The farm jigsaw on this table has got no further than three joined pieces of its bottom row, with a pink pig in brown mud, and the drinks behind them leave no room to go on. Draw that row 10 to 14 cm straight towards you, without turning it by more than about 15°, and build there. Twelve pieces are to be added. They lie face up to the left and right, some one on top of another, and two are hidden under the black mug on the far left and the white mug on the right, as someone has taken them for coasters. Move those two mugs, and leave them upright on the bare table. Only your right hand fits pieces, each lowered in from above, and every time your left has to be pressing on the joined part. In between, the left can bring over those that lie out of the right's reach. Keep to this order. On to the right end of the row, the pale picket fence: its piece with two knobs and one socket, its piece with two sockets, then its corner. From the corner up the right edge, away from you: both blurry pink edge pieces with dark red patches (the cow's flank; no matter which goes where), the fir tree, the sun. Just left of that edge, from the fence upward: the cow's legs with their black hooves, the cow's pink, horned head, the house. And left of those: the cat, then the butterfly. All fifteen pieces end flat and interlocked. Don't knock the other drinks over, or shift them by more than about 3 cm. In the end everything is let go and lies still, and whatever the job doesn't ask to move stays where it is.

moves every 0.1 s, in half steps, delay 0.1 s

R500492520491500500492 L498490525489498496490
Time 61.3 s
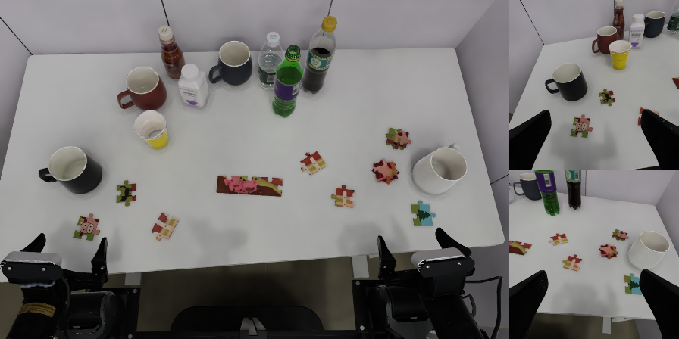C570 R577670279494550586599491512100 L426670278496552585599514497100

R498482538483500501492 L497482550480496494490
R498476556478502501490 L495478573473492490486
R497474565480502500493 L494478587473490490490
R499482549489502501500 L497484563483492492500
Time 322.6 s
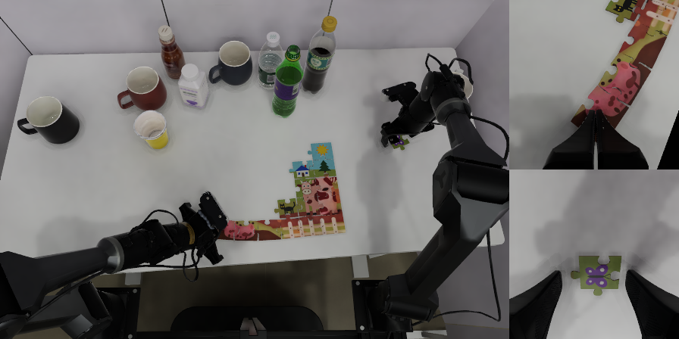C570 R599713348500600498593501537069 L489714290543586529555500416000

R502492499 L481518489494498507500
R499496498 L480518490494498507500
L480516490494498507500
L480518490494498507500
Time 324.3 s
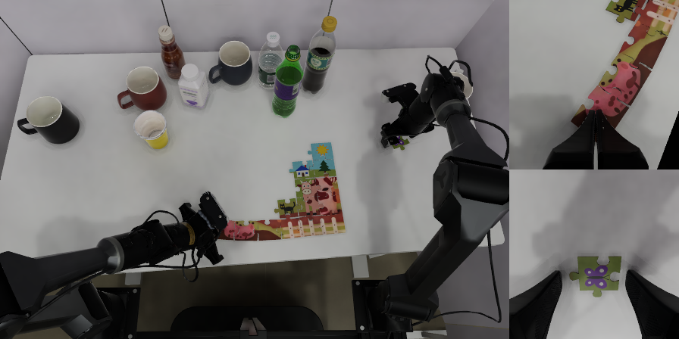C570 R599715348500600499593501536069 L489714290543586529555500417000

R499508498 L480516490494498507500
R500506500 L480518490494498507500
R500504500 L480518490494498507500
R499504498499498498480 L480516490494498507500
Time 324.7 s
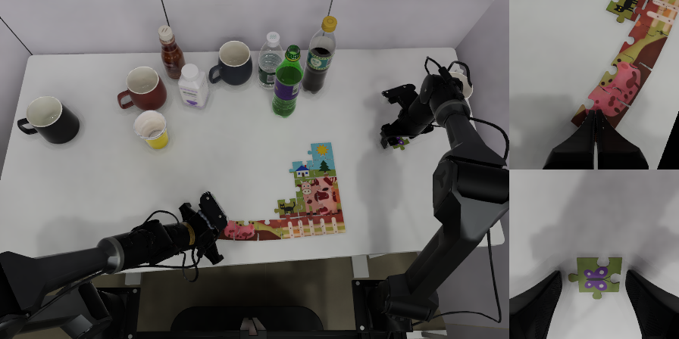C570 R599715347500600499593501536069 L489714290543586529555500417000

R499504498499500498480 L481518489494498507500
R499490498499500498490 L481518489494498507500
R499474498499500498494 L480518490494498507500
R485462492499492498494 L480516490494498507500
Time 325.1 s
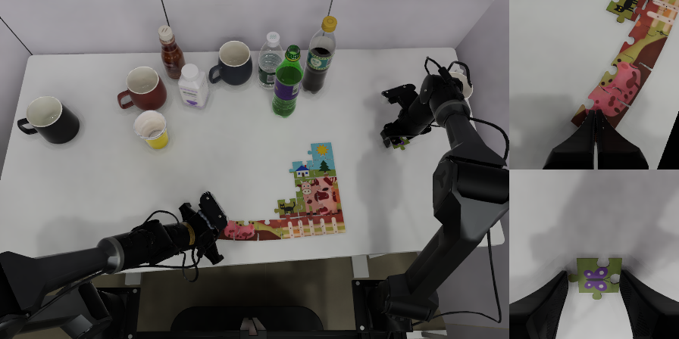C570 R599715348500600499593500537055 L489714290543586529555500417000

R473452489500486500494 L480516490494498507500
R450452479500476500504 L480518490494500507500
R431460471501466502500 L481518489494500507500
R418472461499460503500 L481518489494500507500
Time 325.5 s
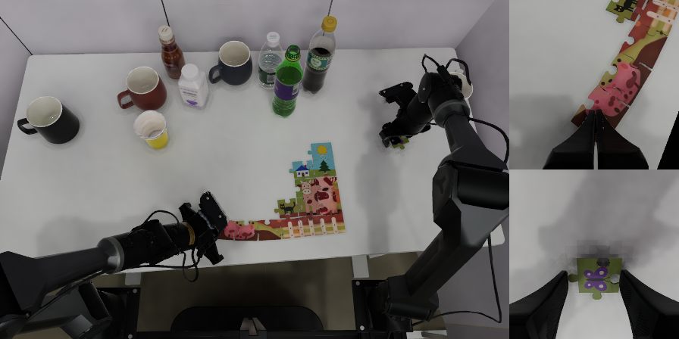C570 R595711346501600499590500543055 L489714290543586529555500417000

R415480460499458503500 L481518489494498507500
R434484473501468502500 L481516489494498507500
R433484474503468501490 L481516489494498507500
R426484475504464503490 L480518490494498507500
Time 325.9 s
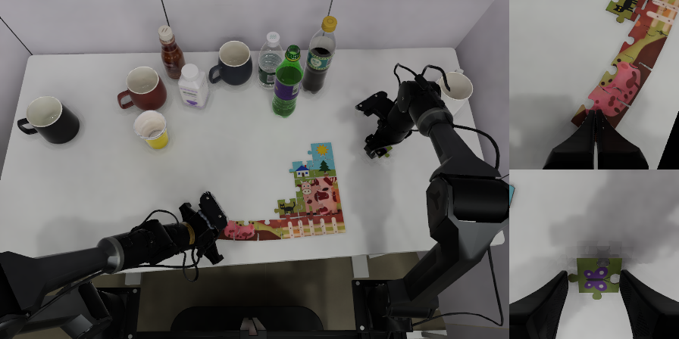C570 R583710338501600496579502562055 L489714290543586529555500417000

R437484479504470503504 L480518490494498507500
R434484478504468503490 L480516490494498507500
R426486473504464503493 L481518489494498507500
R436486477504470503493 L481518489495498509500
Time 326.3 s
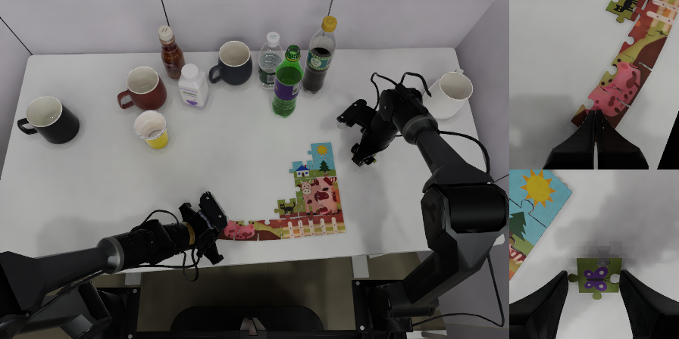C570 R572709334501600496566502575055 L489714290543586529555500417000

R433486476504468503493 L480516490494498507500
R426486473504466503490 L480516490494498507500
R436484477504470503490 L481518489494500507500
R433486474504468503490 L481518489494498507500
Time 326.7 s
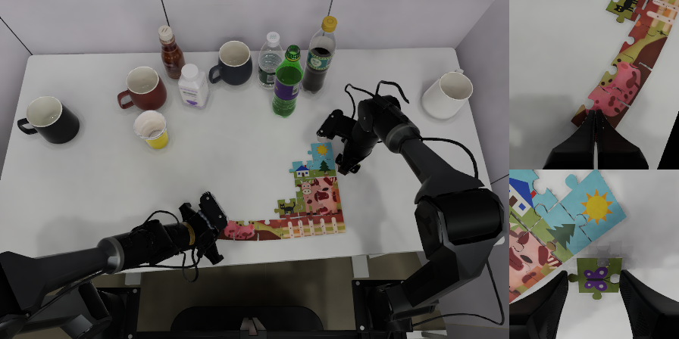C570 R562709329501600496551503586055 L489714290543586529555501417000

R426486470502464504490 L481516489494498507500
R437486474502470504490 L480518490494498507500
R433486474502468504490 L480518490494498507500
R426486469502466504490 L480516490494498507500
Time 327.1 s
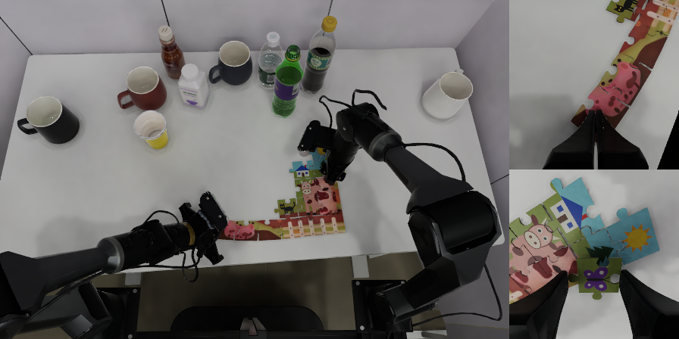C570 R554709325502600496538503593055 L489714290543586529555500417000

R436486472502470504490 L480518490494498507500
R434486472502468504490 L481518489494498507500
R428486470502466504490 L481516489494498507500
R436486472502470504490 L480516490494498507500
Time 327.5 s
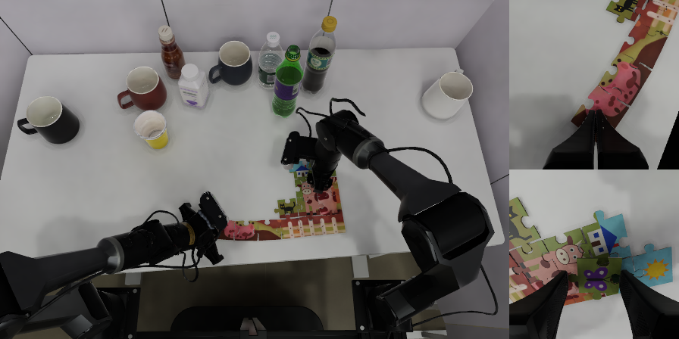C570 R542709320502600496519503598055 L489714290543586529555500417000

R442492474501472502490 L480518490494498507500
R446494479501476502490 L480518490494498507500
R449496482499478503490 L481516489494500507500
R454496486500480504490 L481518489494500507500
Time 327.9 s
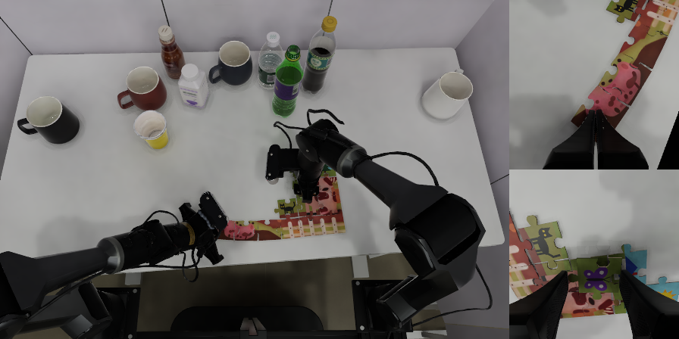C570 R536710316503600496506504600055 L489714290543586529555500417000

R463494491502486504490 L481518489494498507500
R471496494502488504490 L480516490494498507500
R474498497502492504490 L480518490494498507500
R474502497502492504490 L480518490494498507500
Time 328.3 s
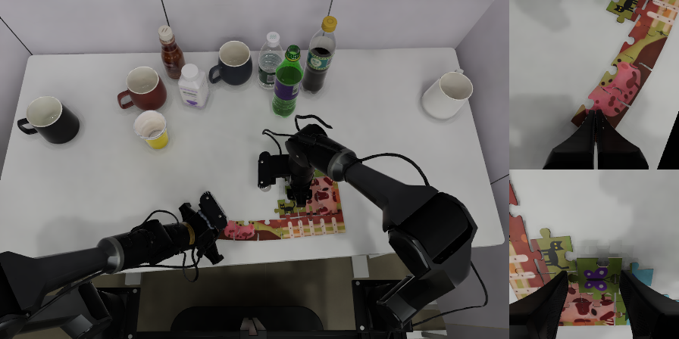C570 R531711314503600496498504600055 L489714290543586529555500417000

R476502496502492504490 L481518489494498507500
R476504496502492504490 L481518489494498507500
R480504494499492503490 L480516490495498509500
R484502494499494503490 L480516490494498507500
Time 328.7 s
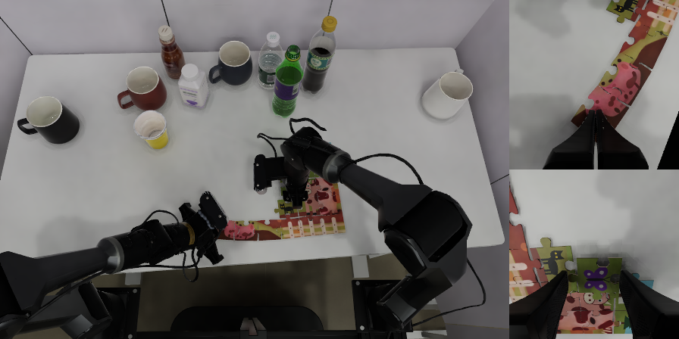C570 R529713314502600497496503600055 L489714290543586529556500417000

R489498494 L480518490494498507500
R489494496 L481518489494500507500
R491494495 L481518489494498507500
R491494495 L481516489494498507500
